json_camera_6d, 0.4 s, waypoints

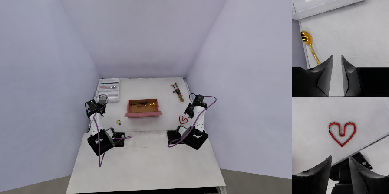R 388 169 875, 14 34 93, 81 50 -30, 36. L -413 119 920, -7 -19 98, 98 19 11, 16. Camera 957, 1 -54 -84
{"right": {"position": [0.388, 0.169, 0.875], "rotation": [0.566, -0.798, 0.204, 0.813, 0.500, -0.299], "gripper": 0.036}, "left": {"position": [-0.413, 0.119, 0.920], "rotation": [0.204, -0.964, -0.168, 0.976, 0.188, 0.105], "gripper": 0.016}}

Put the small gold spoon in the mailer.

{"right": {"position": [0.388, 0.169, 0.875], "rotation": [0.565, -0.799, 0.204, 0.814, 0.499, -0.298], "gripper": 0.036}, "left": {"position": [-0.500, 0.137, 0.926], "rotation": [-0.057, -0.978, -0.202, 0.948, -0.116, 0.296], "gripper": 0.017}}
